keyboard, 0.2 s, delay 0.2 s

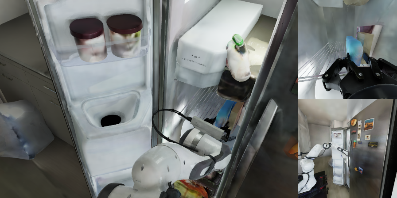R 331 859 771, 61 8 79, 79 0 -61, 52. Camera 905, 0 68 73, 100 0 0

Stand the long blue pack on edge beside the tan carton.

> w1 x40
